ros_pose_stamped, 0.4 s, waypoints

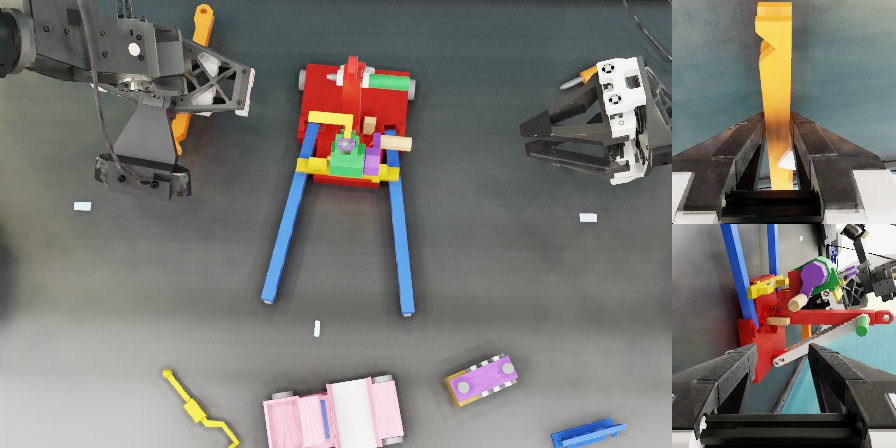R 125 -179 112, -12 94 -32, 10 33 94, 34. L 208 169 32, 29 3 -96, 13 99 7, 13. Camera -149 -10 780, 27 2 -96, 3 -100 -1
right_pose: {position: {x: 0.1252, y: -0.1792, z: 0.1123}, orientation: {x: -0.009, y: -0.811, z: -0.579, w: 0.078}}
right_gripper: {position: 0.0340}
left_pose: {position: {x: 0.2083, y: 0.1689, z: 0.0319}, orientation: {x: 0.071, y: 0.987, z: 0.025, w: 0.145}}
left_gripper: {position: 0.0135}

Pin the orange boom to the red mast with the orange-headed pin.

right_pose: {position: {x: 0.1250, y: -0.1793, z: 0.1124}, orientation: {x: -0.008, y: -0.811, z: -0.579, w: 0.079}}
right_gripper: {position: 0.0338}
left_pose: {position: {x: 0.1630, y: 0.1035, z: 0.1124}, orientation: {x: 0.063, y: 0.956, z: -0.233, w: 0.166}}
left_gripper: {position: 0.0000}
